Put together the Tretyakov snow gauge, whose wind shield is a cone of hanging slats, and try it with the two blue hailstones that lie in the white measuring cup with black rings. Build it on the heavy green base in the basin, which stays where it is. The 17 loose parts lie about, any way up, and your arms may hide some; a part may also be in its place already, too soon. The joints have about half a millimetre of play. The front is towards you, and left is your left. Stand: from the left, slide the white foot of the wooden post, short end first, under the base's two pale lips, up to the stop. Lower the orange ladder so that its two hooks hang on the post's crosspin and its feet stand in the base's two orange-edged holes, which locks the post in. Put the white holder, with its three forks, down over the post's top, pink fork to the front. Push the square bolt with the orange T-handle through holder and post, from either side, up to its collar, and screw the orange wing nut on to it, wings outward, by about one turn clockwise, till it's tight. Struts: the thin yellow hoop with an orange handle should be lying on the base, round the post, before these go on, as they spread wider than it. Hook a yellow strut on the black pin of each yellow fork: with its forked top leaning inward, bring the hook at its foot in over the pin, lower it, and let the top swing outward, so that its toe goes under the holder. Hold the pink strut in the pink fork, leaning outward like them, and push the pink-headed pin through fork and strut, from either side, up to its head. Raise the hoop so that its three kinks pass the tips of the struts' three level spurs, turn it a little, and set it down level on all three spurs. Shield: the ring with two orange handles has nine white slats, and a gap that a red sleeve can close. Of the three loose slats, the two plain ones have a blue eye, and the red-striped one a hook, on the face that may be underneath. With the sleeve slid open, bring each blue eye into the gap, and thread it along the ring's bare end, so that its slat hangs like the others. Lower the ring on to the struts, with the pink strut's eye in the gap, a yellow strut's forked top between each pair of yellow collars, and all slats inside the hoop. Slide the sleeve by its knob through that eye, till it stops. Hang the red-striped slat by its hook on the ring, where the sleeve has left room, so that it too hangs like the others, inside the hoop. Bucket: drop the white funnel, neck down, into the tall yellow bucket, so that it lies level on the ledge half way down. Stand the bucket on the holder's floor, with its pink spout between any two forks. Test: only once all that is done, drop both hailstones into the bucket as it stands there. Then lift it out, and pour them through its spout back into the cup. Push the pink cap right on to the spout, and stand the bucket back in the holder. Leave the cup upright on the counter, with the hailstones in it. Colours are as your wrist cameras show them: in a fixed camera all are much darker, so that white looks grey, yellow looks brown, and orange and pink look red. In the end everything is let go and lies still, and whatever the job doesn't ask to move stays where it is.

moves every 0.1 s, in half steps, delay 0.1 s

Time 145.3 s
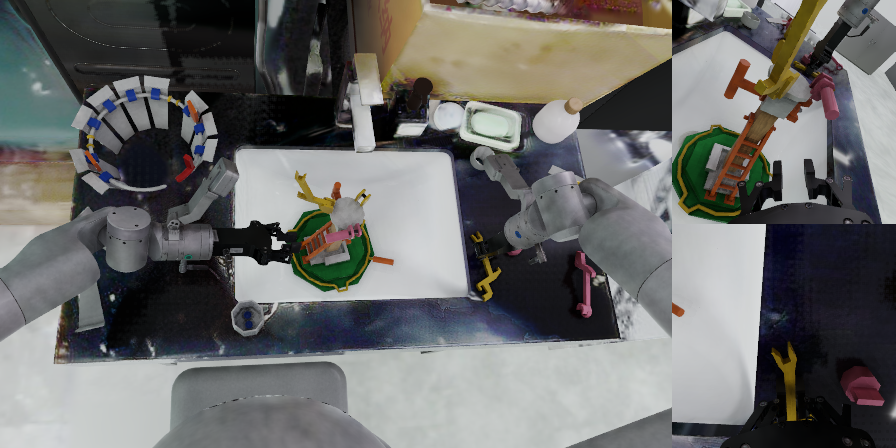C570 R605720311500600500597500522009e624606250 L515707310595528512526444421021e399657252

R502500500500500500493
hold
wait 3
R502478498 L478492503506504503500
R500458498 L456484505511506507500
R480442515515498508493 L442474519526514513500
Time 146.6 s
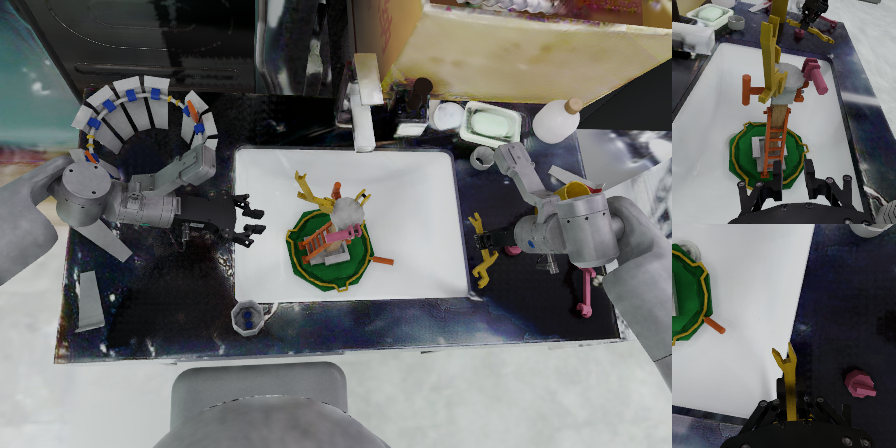C570 R596704317487595529595503532009e633625226 L498699317591542504512483402021e395646254

R424448536550490532493 L495466539547526520500e513486523
R431458527546488529493 L503470538547526520500e517490524
R434464520544488527493e481536444 L515468538547526518500
R436464520546488527493e480532452 L521470538547528520500
R436466520545488525493 L533474540547528520500
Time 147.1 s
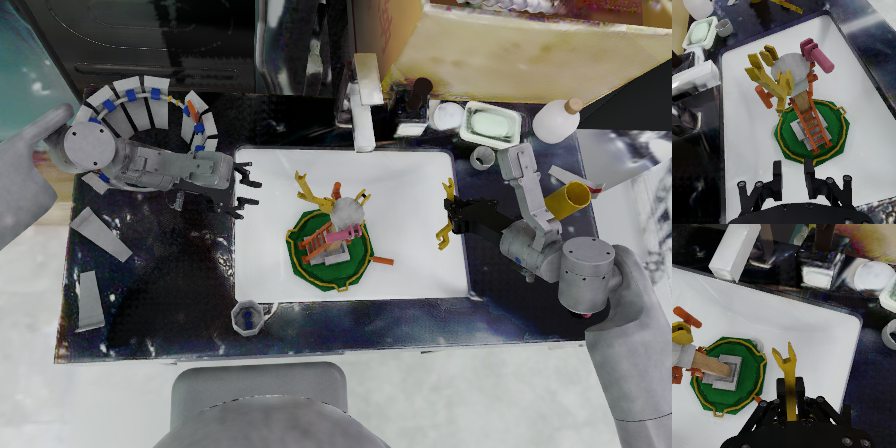C570 R578690327460565564588509546009e628650209 L497692326582558505487526404021e398640260

R436464522543488525493 L541478539547528520500
R434460524543488525493 L555480538547528520500
R439458528545488525493 L563480539547528520500
R441458527545488525493 L573484535543526519500
R445458527543490523493 L575488533538522515500e557498539
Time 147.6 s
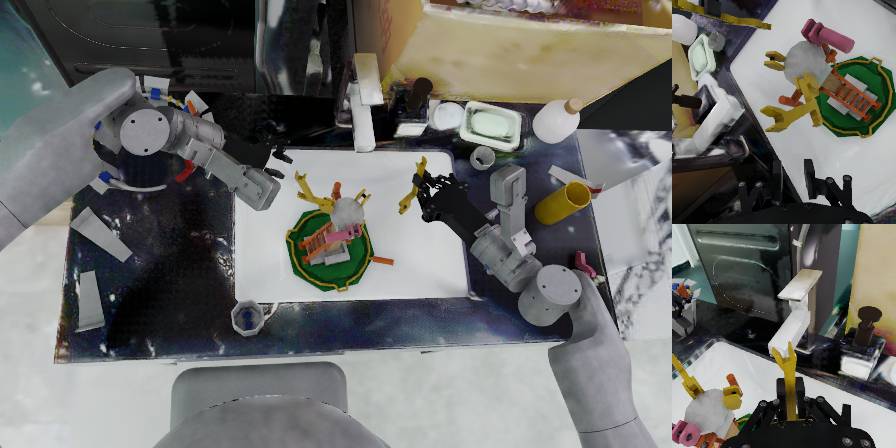C570 R561679334441523578580504560009e623659205 L509688337571569513457557430021e408635271

R454468522535494520493 L569494520526516511500e552506532
R462476517528498517493e462558515 L562498510515510504500
R474498503515504510493e465544494 L535500506506504503500
R485514490507512507493 L512500501
R493512491502508504493
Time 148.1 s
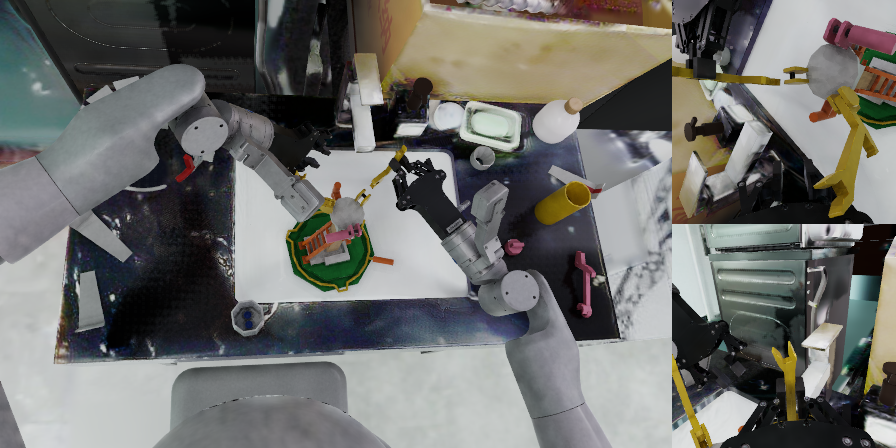C570 R552675337439496579579499561009e616671208 L522687341567571518446564445021e418635277

R495508493
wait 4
R496502497
R493504493
R491504491
R491506493498502500493
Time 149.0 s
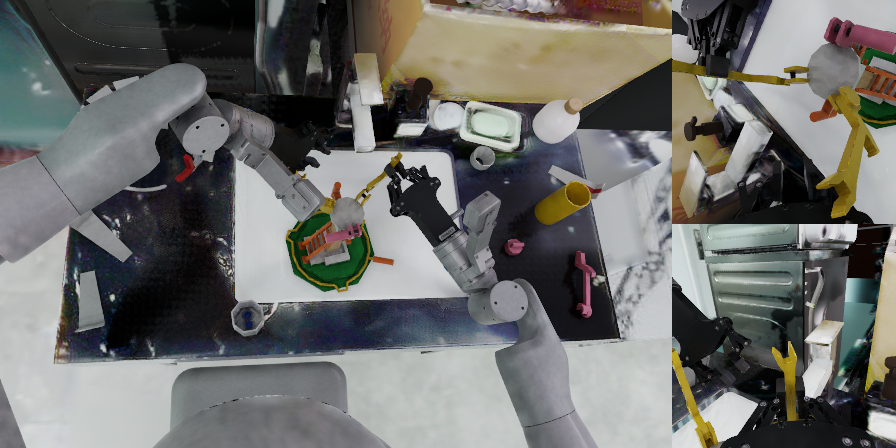C570 R550677335440495580580500560009e614672206 L522687341567572518446564445021e418635277

R495504495
R499502494
R501502496
R501502496
R501502496
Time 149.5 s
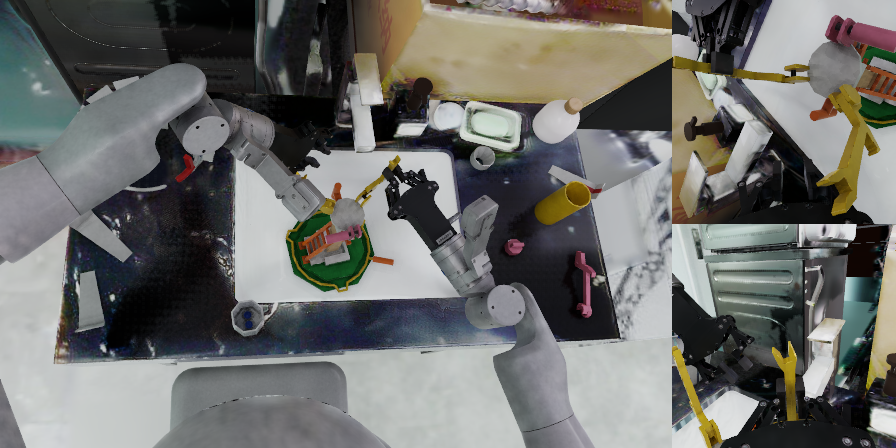C570 R550677334441495581581500559009e614672204 L522687341567572518446564445021e418635277

R501502494
R501502494
R501502494
R500502498498496498493
R498500500498494498493
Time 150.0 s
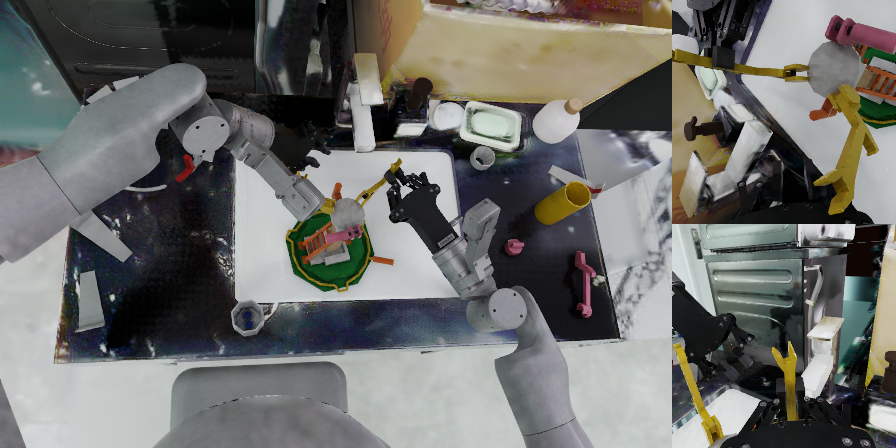C570 R550677333441495581581500559009e614671203 L522687341567572518446564445021e418635277

R496500502498492498493
R496500502498492498493
R496500502500492498493
R496500502500494498493
R499500504498494498493
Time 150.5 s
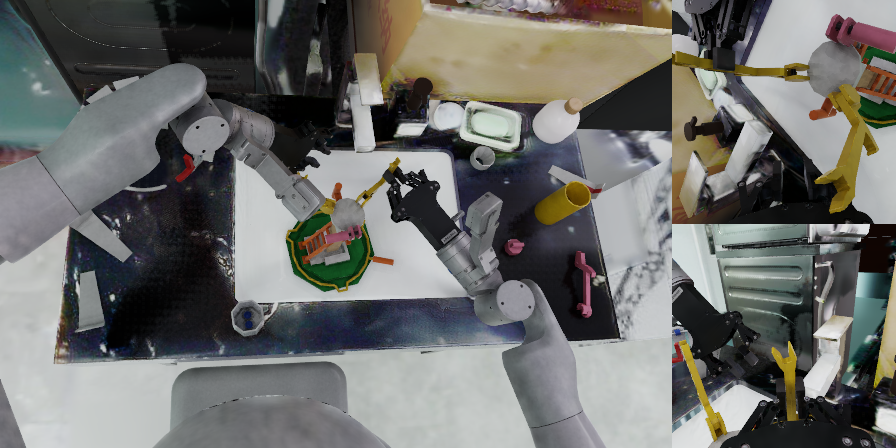C570 R550677333436497577577500564009e616670206 L522687341567572518446564445021e418635277

R497500504498494498493
R497500504500494496493
R494500503500494498493
R494500501498494498493
R494502501498494498493
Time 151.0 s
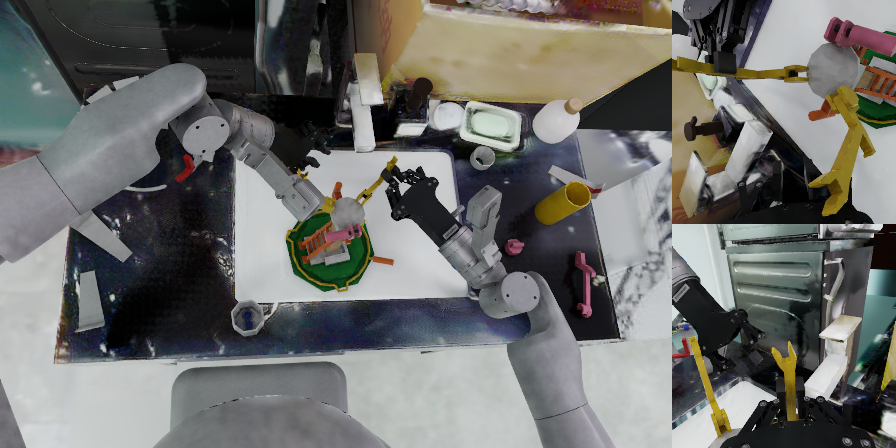C570 R548677333432499573573500568009e617669208 L522687341567572518446564445021e418635277

R494502503500492498493
R494502503500492498493
R499498504
hold
hold
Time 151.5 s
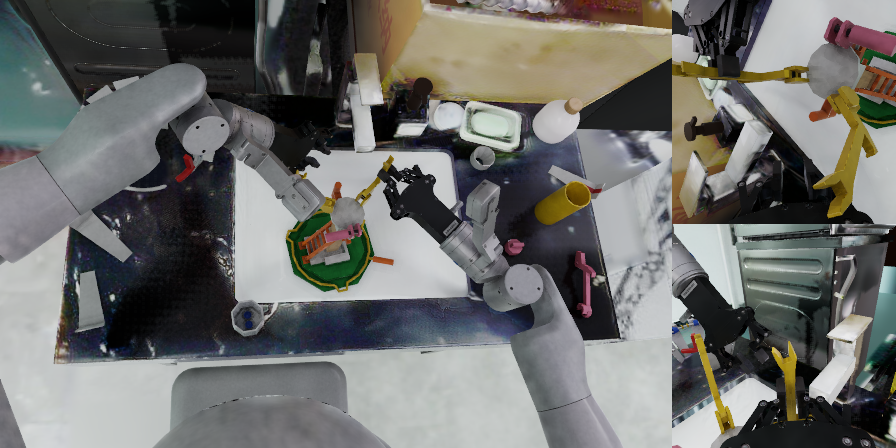C570 R547678334428501570570500572009e618669211 L522687341567572518446564445021e418635277

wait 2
R498502498
R496504497498502500493
R493504495
R493506493
R498510496
R500512500
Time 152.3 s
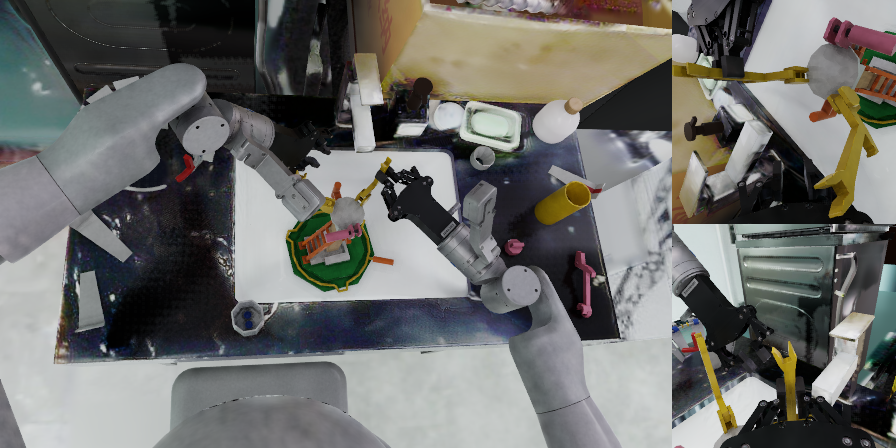C570 R546678333428501570570500572009e618669210 L522687341567572518446564445021e418635277

R502512502
R502510502
R504508503495500505493
R505506505491500509493
R507506507488500514493
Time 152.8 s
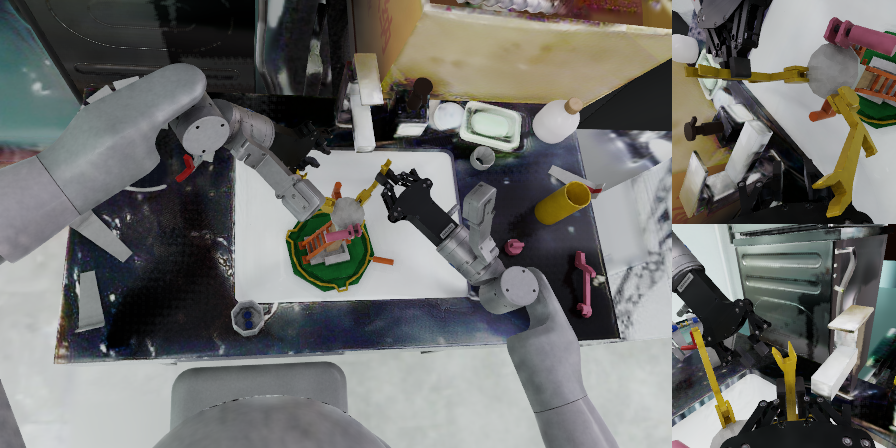C570 R547681333429501570570504571009e618670210 L522687341567572518446564445021e418635277

R507506509484500516493
R505504505489500509493
R505504505489500509493
R507506507486502514493
R505504505491502509493
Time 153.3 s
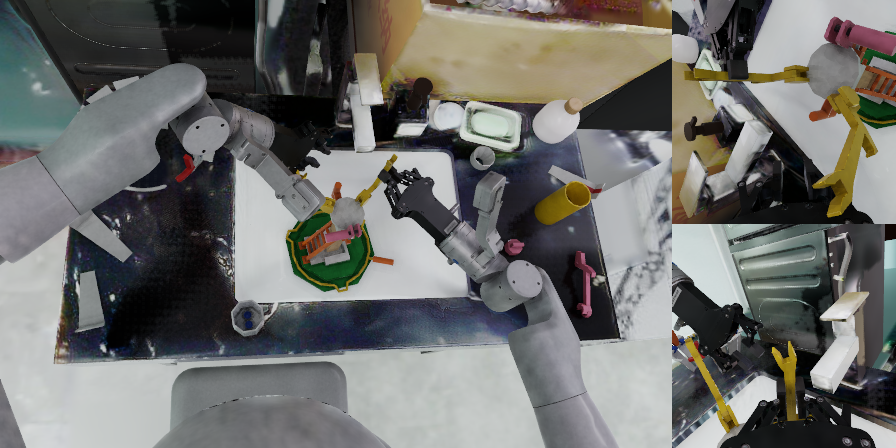C570 R549682335428502570569521570009e617671211 L522687341567572518446564445021e418635277

R502504504493500507493
R504504503491500509493
R504504503493500509493
R502504504493500507493
R500502504
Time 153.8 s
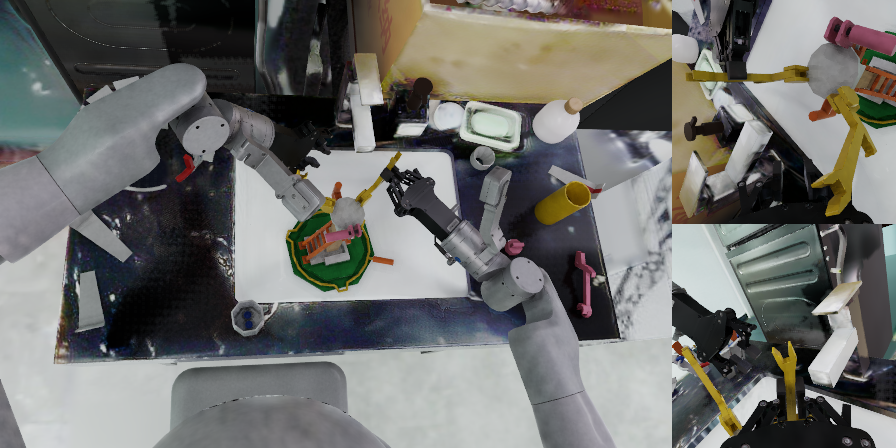C570 R550683336428501570567531568009e616672212 L522687341567572518446564445021e418635277

hold
hold
hold
R500500500500500500514
R500500500500500500510
R500500500500500500507
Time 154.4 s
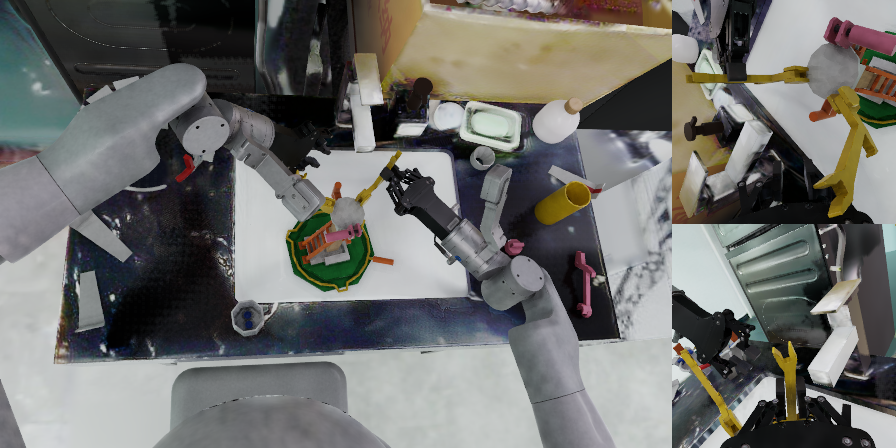C570 R550683336428502570566532567014e616672212 L522687341567572518446564445021e418635277

hold
hold
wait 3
R513500488
R525500477
R543504458501498496500
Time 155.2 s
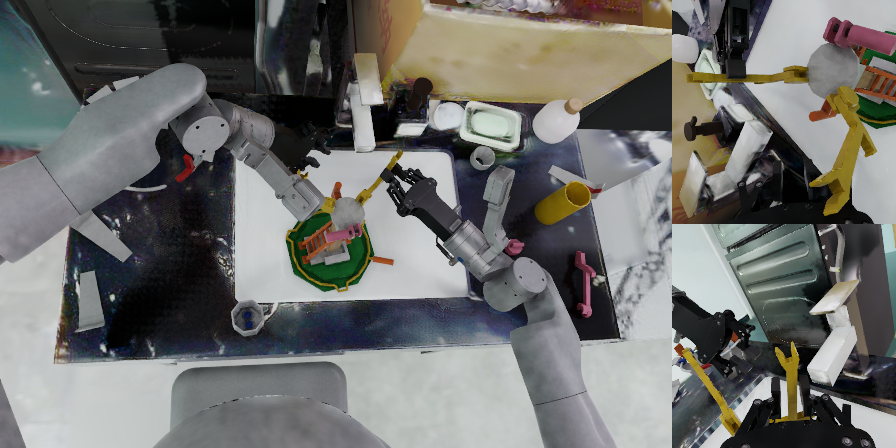C570 R552683335428501570566532567018e617670211 L522687341567572518446564445021e418635277

R554506445503494494500
R554512451509482479500
R552518463516470464500
R558514477521468459500
R558510481523468459500
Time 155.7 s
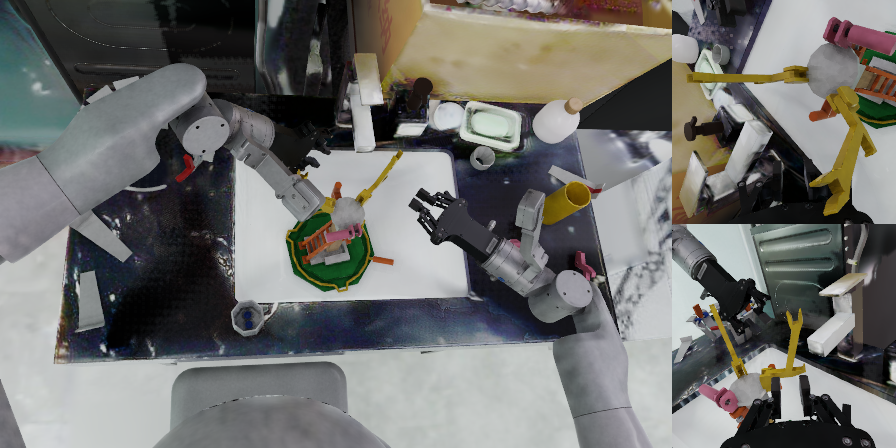C570 R564684324419508557558514580018e623661208 L522687341567572518446564445021e418635277

R558508483521468459500
R559506485521466459500
R561506484523466461500
R561506484523466461500
R563506484523468461500
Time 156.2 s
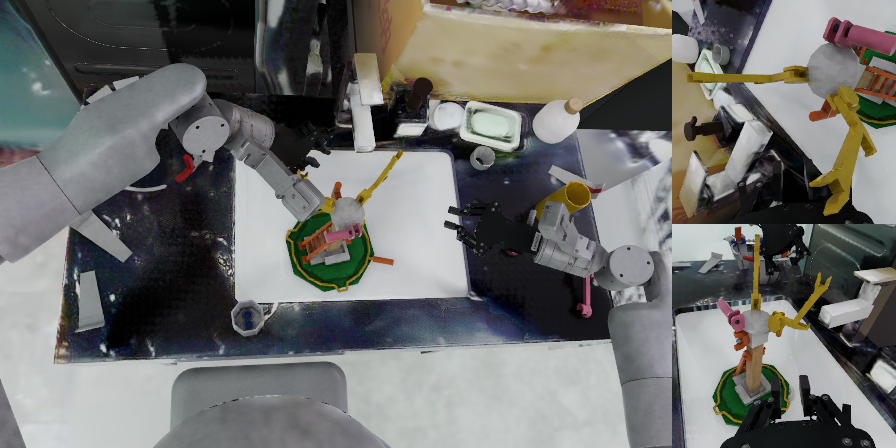C570 R578688318411530533529480594018e629650217 L522687341567572518446564445021e418635277

R563504486523468461500e519438538
R563506486521466461500e519422540
R568508483521466457500
R569502487523468459500
R569502485523466461500
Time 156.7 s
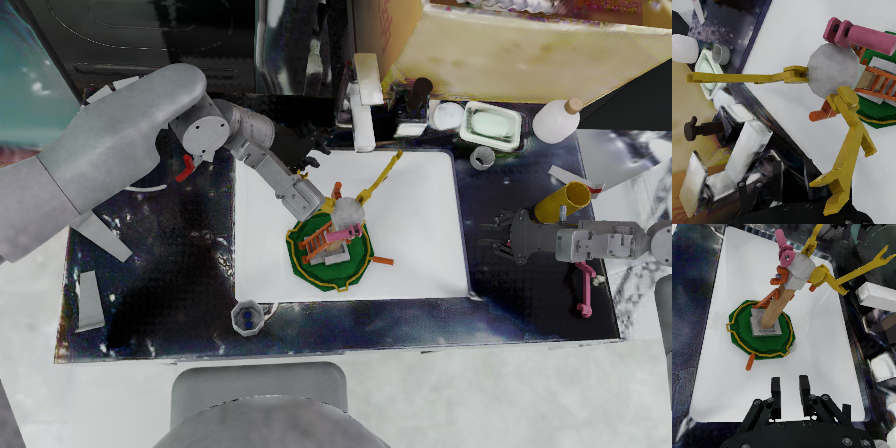C570 R593692312418556515488459590018e633636226 L522687341567572518446564445021e418635277

R571500487525466461500
R571496489525466461500
R569498487523466461500
R569502485522466463500
R568506483522466463500
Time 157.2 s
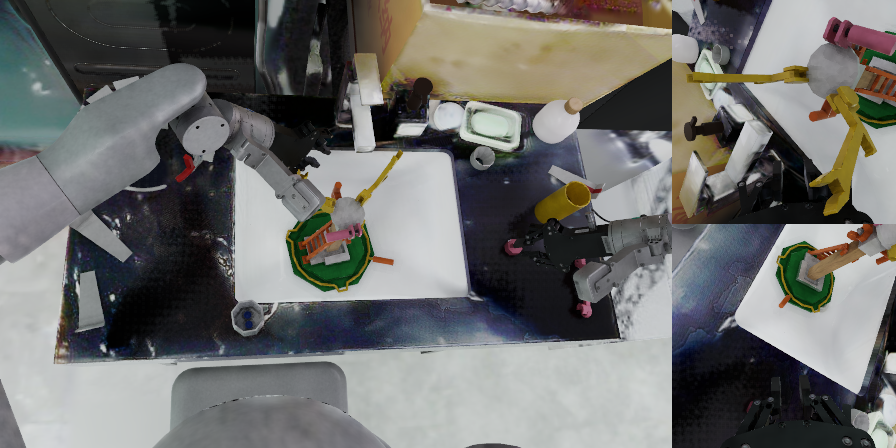C570 R611694307440580506446454570018e633626227 L522687341567572518446564445021e418635277

R563506484521474455500
R535500488511486472500
R511494491501494492500e501496488
Re501512496
R495492509
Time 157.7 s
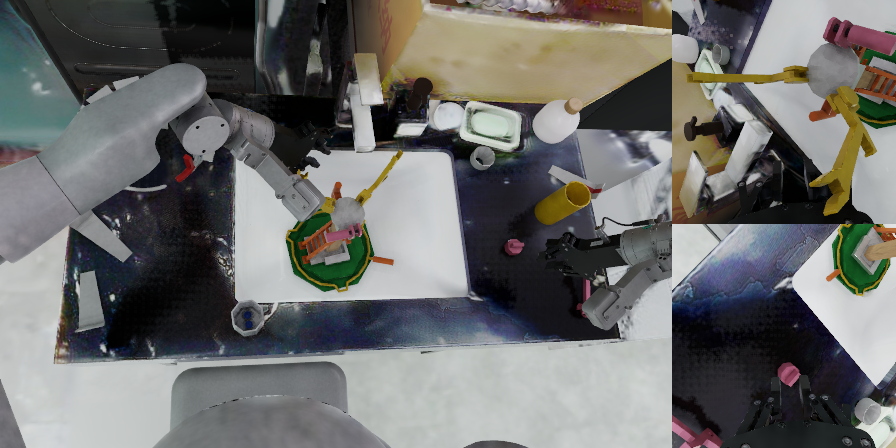C570 R622696303460591506426463557018e633620224 L522687341567572518446564445021e418635277

R499494504
hold
hold
R527506491512488480500
R533506488512488480500
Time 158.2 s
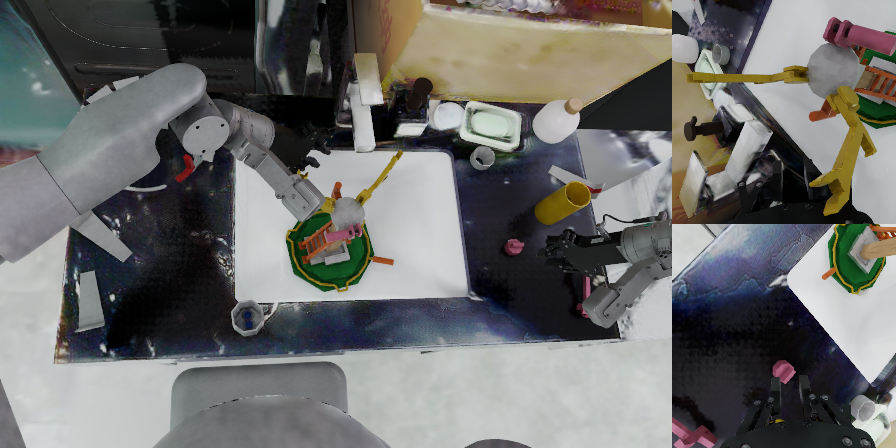C570 R622696304462592508425464555018e633619224 L522687341567572518446564445021e418635277

R511494495502486500500e463356559
R506496497497490506500e464368571
R532516484499470488500e473402558
R549530476504452471500e483440528
R565530470513448460500e487458496
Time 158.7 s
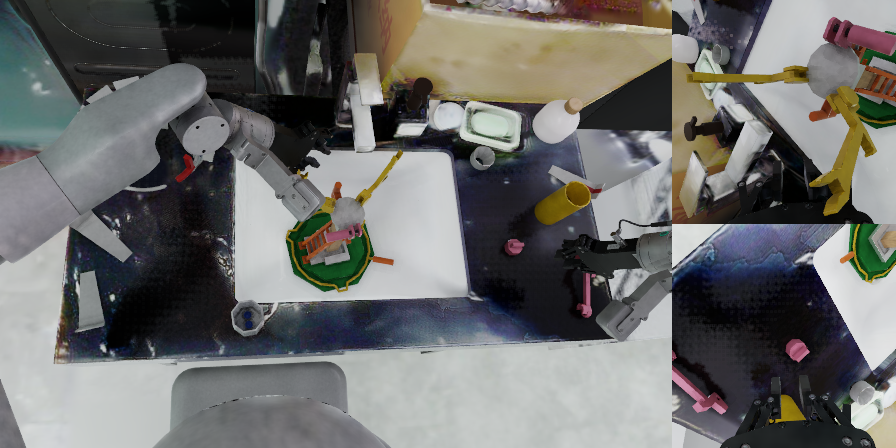C570 R630695303469594514417466545018e631605223 L522687341567572518446564445021e418635277

R577522470519450455500
R583512474523452455500
R570504483522464465500e484458470
R563504484519474471500e485468478
R539522493508486483500
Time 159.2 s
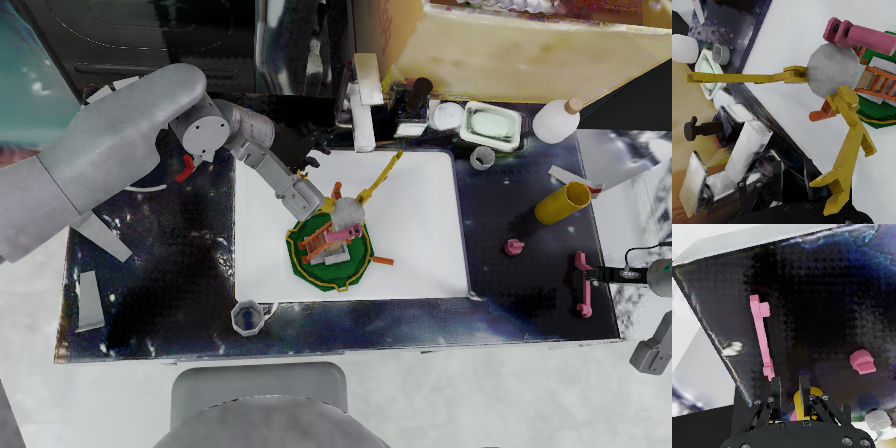C570 R649701298497597523400495506018e628597219 L522687341567572518446564445021e418635277

R515538504501496494500
R503528508
R498512500
hold
hold
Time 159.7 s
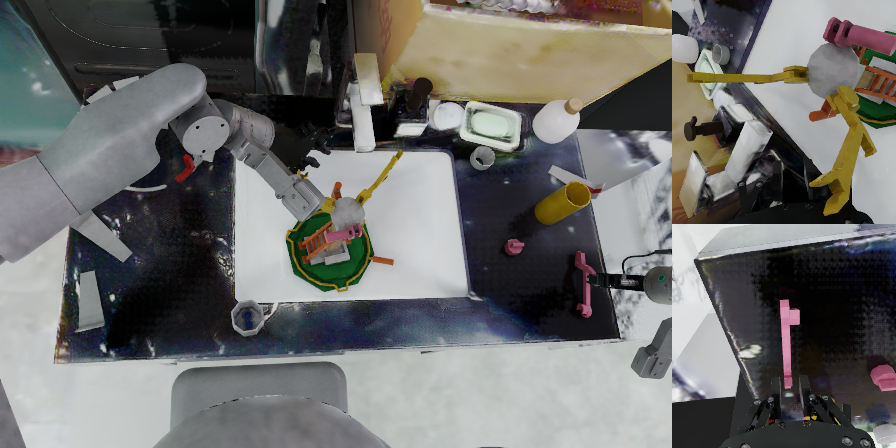C570 R652706298501597525400501502018e629598219 L522687341567572518446564445021e417635277

L479498497500500496505
L461496491497498494505
L432496474492494483500
L420494457488492471500
L415506446483486462500
L423508435480486456500
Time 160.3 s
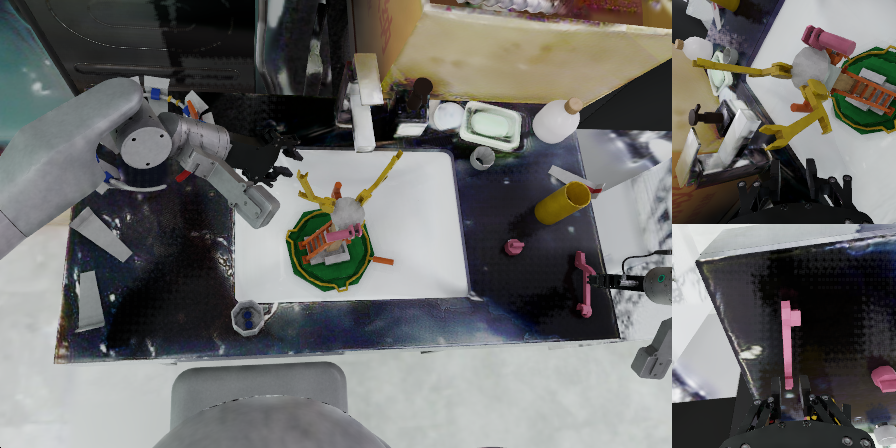C570 R653706298501597525400501502018e629598219 L509685335578561517460569439025e404638267

L445518430478486454500
L465520432478484452500e455550413
L497526430478486452500e475554431
L518532433478486452500
L548536434478488454500
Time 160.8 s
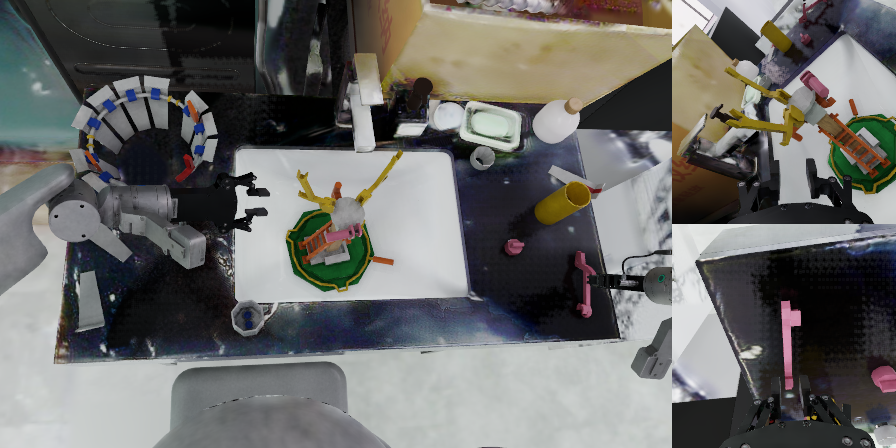C570 R653706298501597525400501502018e629598219 L501688318594525521499566425025e392650247

L567542435476488455500
L580536448482492466500
L578534464487496479500
L565516488495498489500
L553508502e533536508
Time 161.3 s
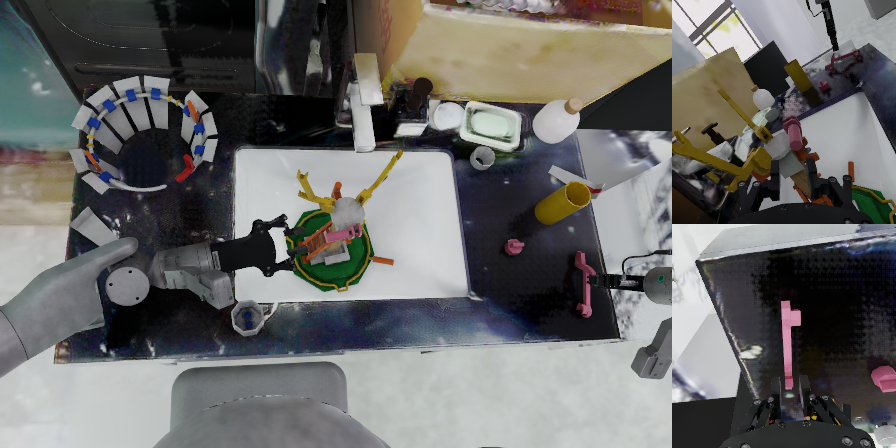C570 R653706298501597525400501502018e629598219 L518695307596500527524551417025e398664244

L527502507e518522502
L508500503
hold
hold
hold
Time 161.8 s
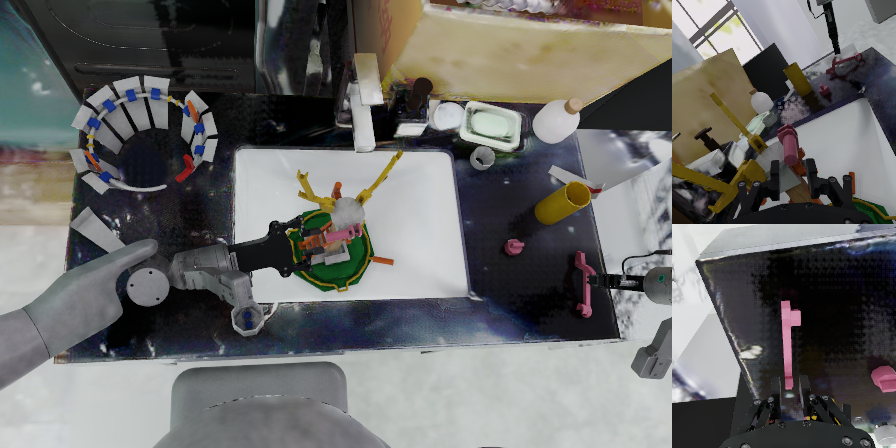C570 R653706298501597525400501502018e629599219 L523696308596499527524550417025e402668246

R500516504 L515500504
R501528506 L527498507
R500528504 L527496507
R500522504 L521496507
R502520504 L517498508
R502518504 L515498506
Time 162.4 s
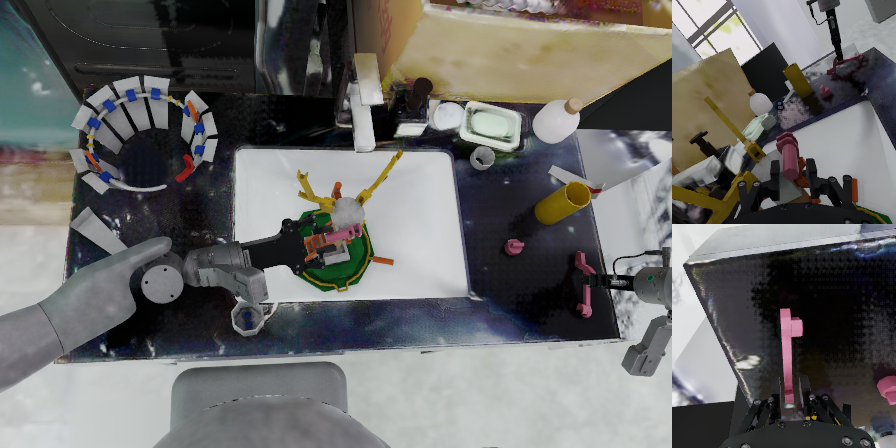C570 R652711299501597525400501502018e630602220 L529696309596499527524550417025e405670248

R502514504500500502500 L513498506
R502514504 L513498504
R500514502 L513498504500502500500
R500514502 L513498504
R502508502 L508498503
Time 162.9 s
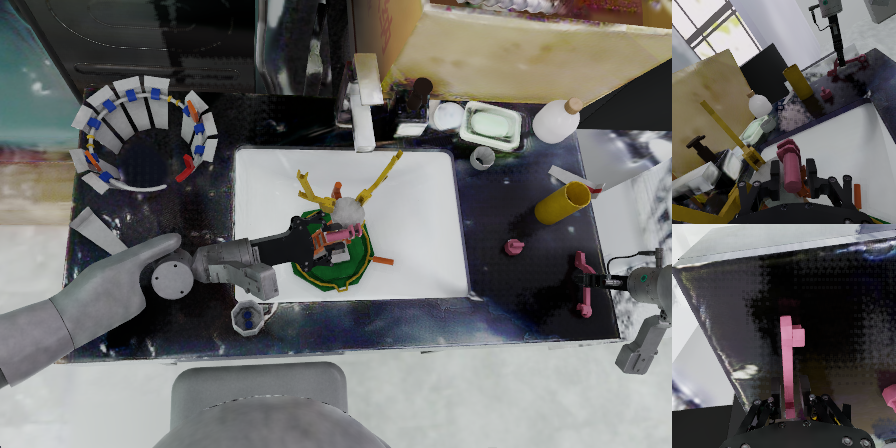C570 R652715300500597525400500502018e631605221 L532696310596499527524550417025e408671250

R502504502500500500483 L504500501500500500474
R504500500500500500483 L500500502500500500474
R502500500500500500492 L500500500500500500485
R502500500500500500494 L500500500500500500486
R502500498500500500494 L500500500500500500486
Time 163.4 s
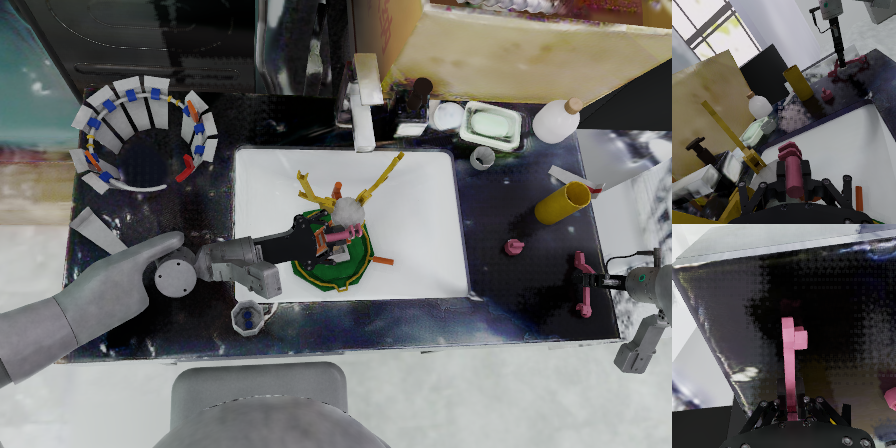C570 R652716300500597525400500502008e631606222 L533695311596499526523550417014e408671250

R502500498500500500494
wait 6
R500478500 L492500497
R502456500 L485500494500498500490
R480446504502510514494 L481500492
R456448505499518528494 L481502492
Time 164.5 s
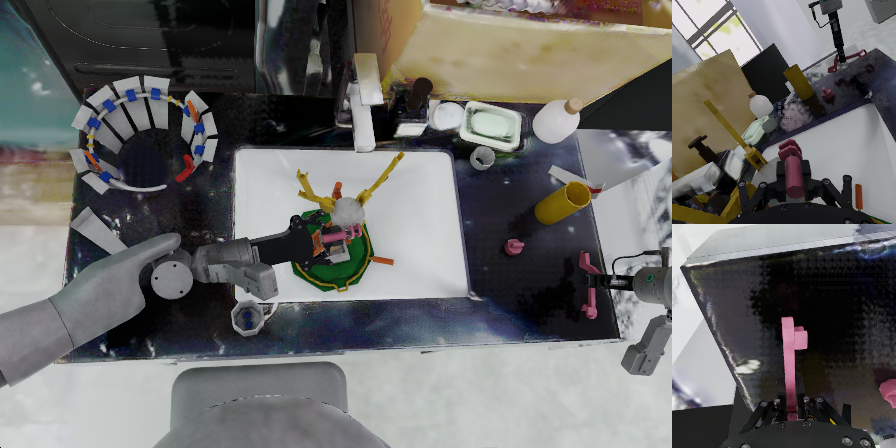C570 R652711299498597525400497504008e630603221 L531695310596499527524550417015e407670249

R438460506499522538494 L479500495
R433468508499526544494 L479500495
R430476505498528547494 L479500495
R428480503498528547494 L481500494
R428480501498526547494 L487500496
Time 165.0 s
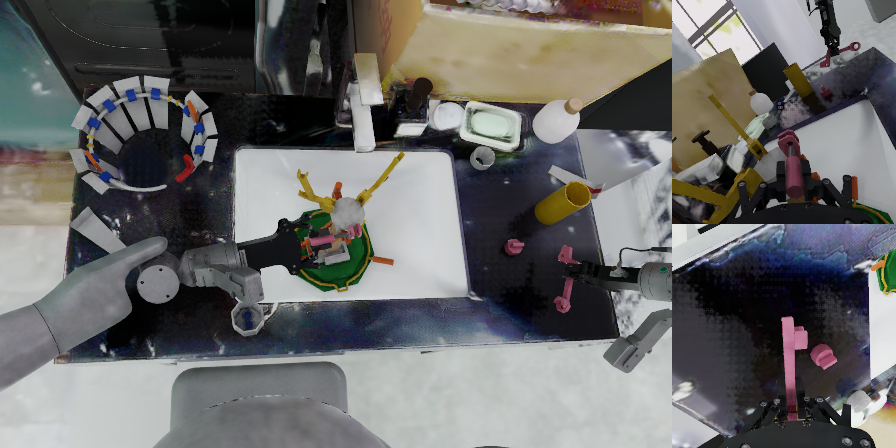C570 R634703300467591526412460526008e630602219 L526696309596499527524550417015e404669247

R428480501498526547494 L496498499
R428482501498528547494
R425482497498526547494
R427482497496526547494
R425484495496526547494
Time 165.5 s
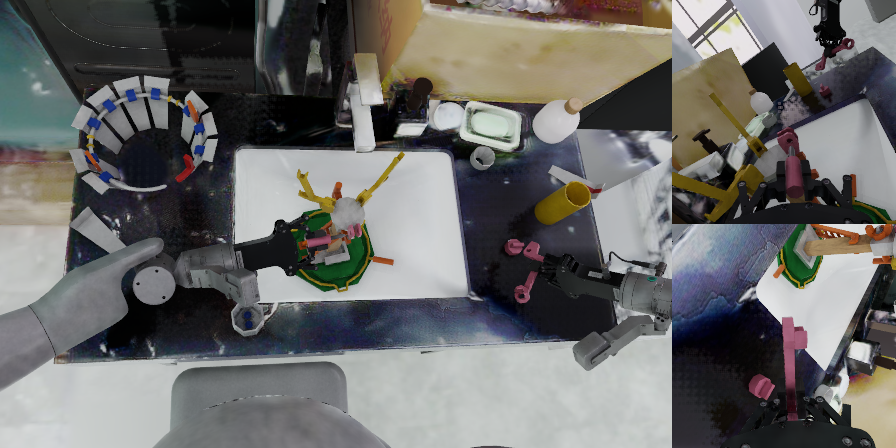C570 R614697301439569538447428546008e630602219 L525696308596499527524550417015e403668246

R425484493496526547494
R425484493496526549494
R425484495496526549494
R423486495494526549494
R421484494494526549494
